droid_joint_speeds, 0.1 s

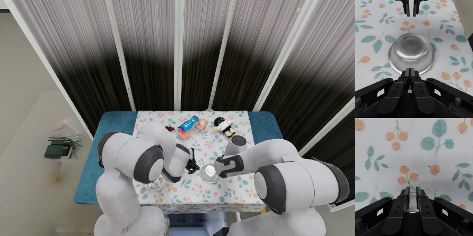R joints 9 0 -2 -160 -6 160 54, 373 -207 78, 0 -4 -100, -100 -5 0, 12. L joints 12 14 -41 -148 -91 154 102, 364 -26 79, 3 -65 -76, -100 -5 0, 1. Camera -102 68 1150, 62 4 -78, 7 -100 1

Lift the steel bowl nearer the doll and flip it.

[0.04, 0.28, -0.05, 0.10, -0.42, 0.11, 0.42, 0.86, -0.01, 0.30, 0.03, 0.15, -0.06, 0.11, 0.19, 1.00]
